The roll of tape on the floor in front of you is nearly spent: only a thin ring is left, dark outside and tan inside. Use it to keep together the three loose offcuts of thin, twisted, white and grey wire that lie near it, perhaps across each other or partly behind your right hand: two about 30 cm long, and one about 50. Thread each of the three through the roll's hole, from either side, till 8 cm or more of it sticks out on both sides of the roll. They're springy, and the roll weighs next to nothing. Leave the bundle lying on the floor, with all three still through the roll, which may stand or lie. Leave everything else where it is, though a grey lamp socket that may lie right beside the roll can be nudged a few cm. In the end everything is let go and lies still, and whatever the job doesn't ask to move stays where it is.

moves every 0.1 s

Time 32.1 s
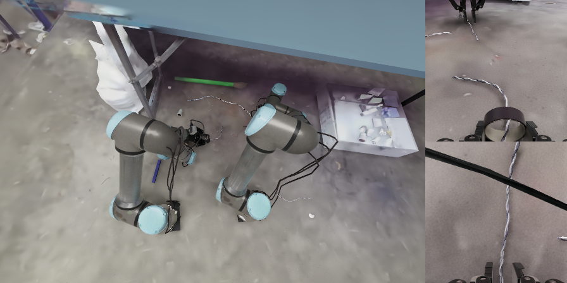C567 R604761411499600499446500584024 L511760370581557513516500401044

R499505499
R499504500
R499505500
R499505500
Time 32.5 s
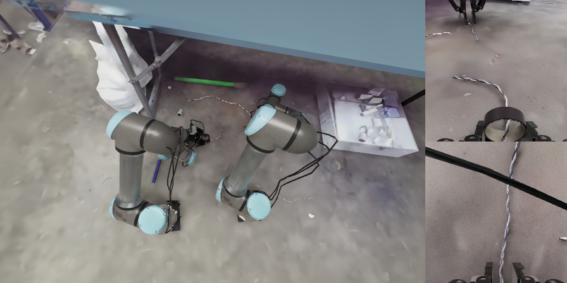C567 R604762411500600500446500584024 L511760370581557513516500401044

R499505500
R499505499
R499504499
R499504499
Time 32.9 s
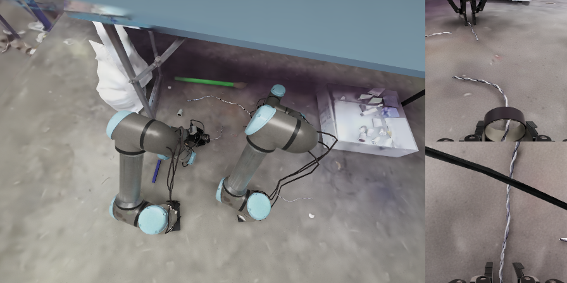C567 R604763411500600500446500584024 L511760370581557513516500401044

R499504499
R499504499
R499503500
R500502500
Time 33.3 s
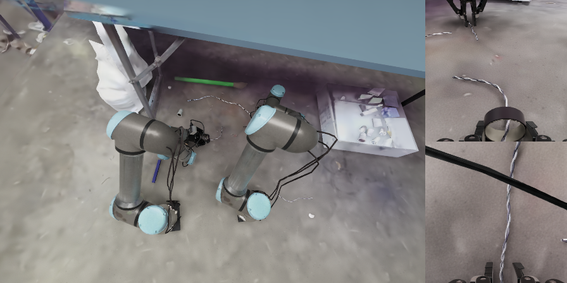C567 R604764411500600500446500584024 L511760370581557513516500401044

hold
hold
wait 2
R500500500500500500476
R499500500500500500476
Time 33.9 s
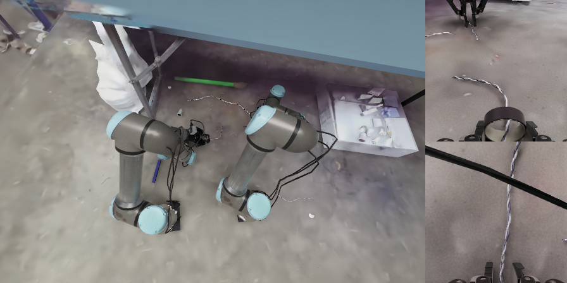C567 R604764411500600500446500584024 L511760370581557513516500401044

R499500500500500500476
hold
R500500500500500500486
hold
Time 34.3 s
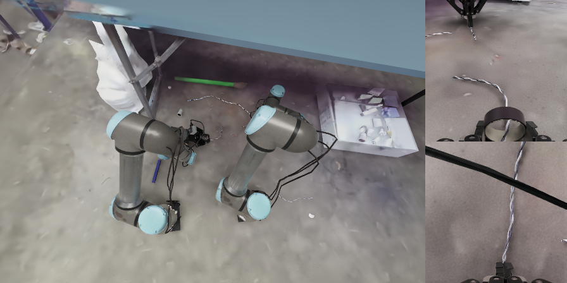C567 R603764411500600500446500584002 L511760370581557513516500401044

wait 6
R500494500
R500488500
R500482499
R500477500
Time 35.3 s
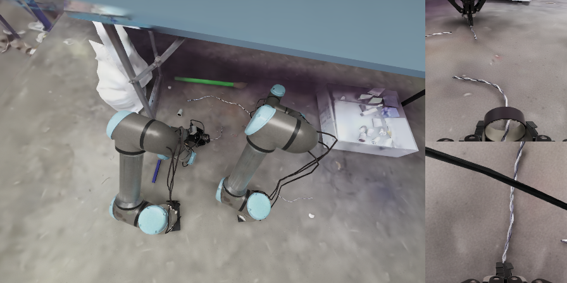C567 R603762410500600499446501584002 L511760370581557513516500401044

R500475500
R500474501
R501479501
R501485501
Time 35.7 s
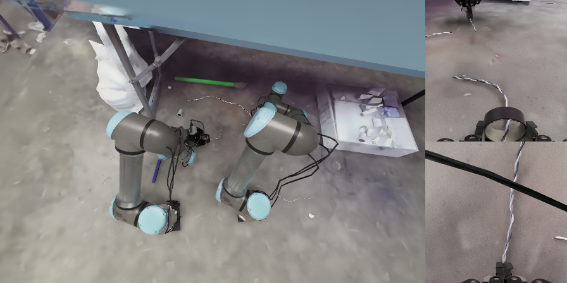C567 R603757410500600499446501584002 L511760370581557513516500401044

R500490501
R500494501
R500496501
R500497501
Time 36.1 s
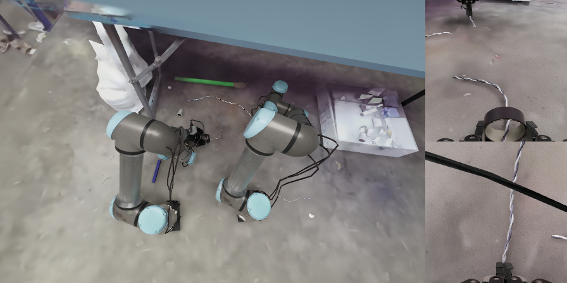C567 R603755410500600499446501584002 L511760370581557513516500401044

hold
hold
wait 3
R489501494500501500498
R463500480500504500498
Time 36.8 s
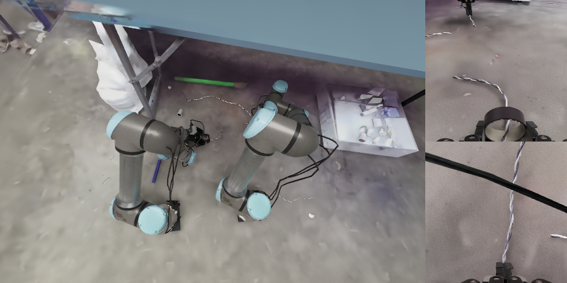C567 R603755410500600500447500585002 L511760370581557513516500401044

R428499459500508500498
R398500435500512500498
R412500442500510500498
R405502428500512500498
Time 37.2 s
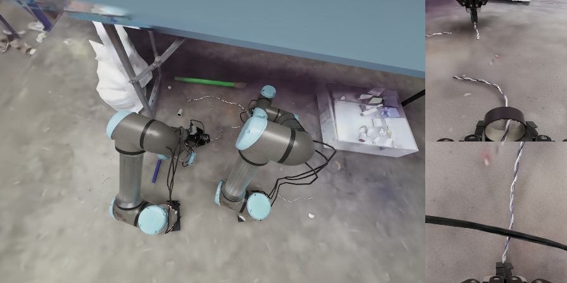C567 R583754399500600500454500589002 L511760370581557513516500401044

R411504424500512500498
R424505431500510500498
R445504448500507500498
R467503466500504500498
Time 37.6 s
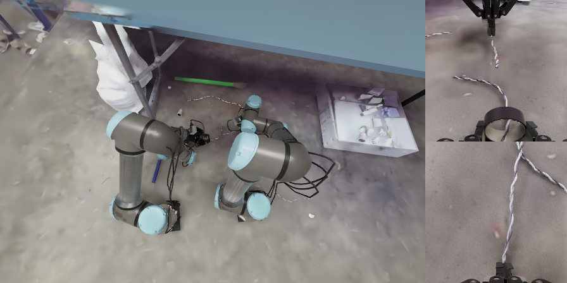C567 R566755385500600500461500592002 L511760370581557513516500401044

R482502481
R492502490
R496501495
R498501498
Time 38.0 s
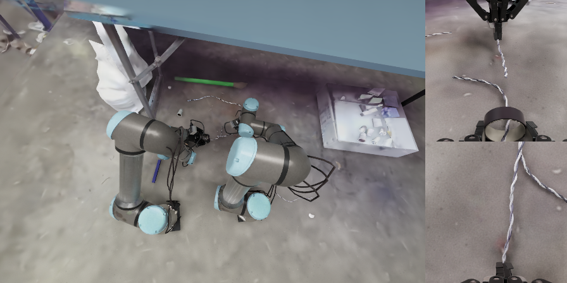C567 R561755380500600500462500593002 L511760370581557513516500401044

hold
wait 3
R495502499500501500498
R489503498
R484505496500502500498
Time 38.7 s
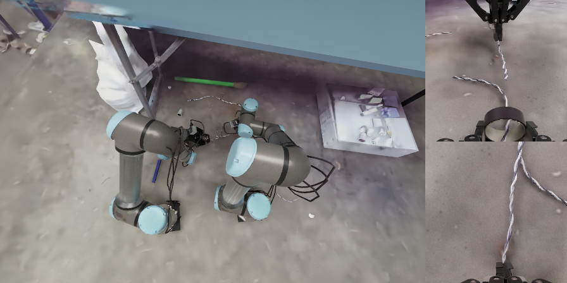C567 R560756380500600500463500593002 L511760370581557513516500401044

R480507495
R483506496
R482506496500502500498
R481505495
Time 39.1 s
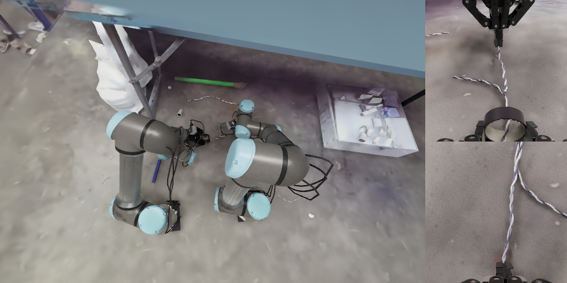C567 R555757379500600500464500593002 L511760370581557513516500401044

R479506495500502500498
R478506495
R482505496
R482504496500502500498
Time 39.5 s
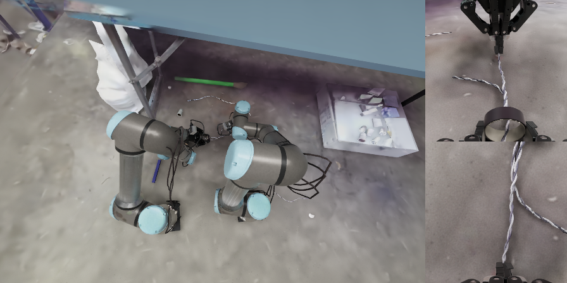C567 R551758378500600500465500594002 L511760370581557513516500401044

R481502496
R479501496
R477501496
R481501497
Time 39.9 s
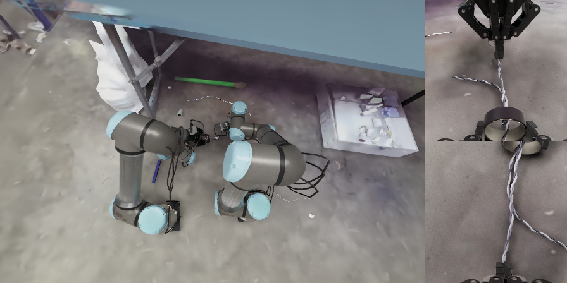C567 R546758378500600500466500594002 L511760370581557513516500401044

R480501497
R480500497
R479500498
R477500497500501500498
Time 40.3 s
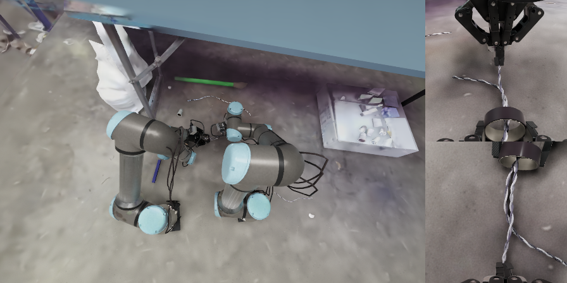C567 R541758377500600500467500594002 L511760370581557513516500401044

R481500498
R481500497
R481500496
R479500495499501500498
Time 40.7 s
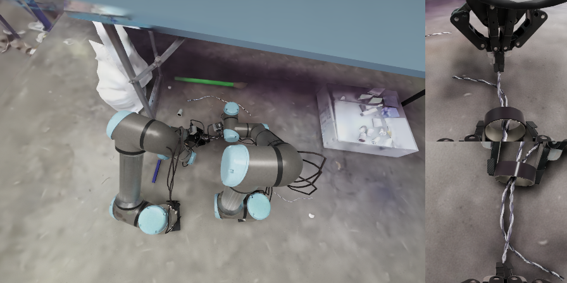C567 R536758376500600500467500594002 L511760370581557513516500401044

R478500495
R481500496
R482500495500502500498
R483501495
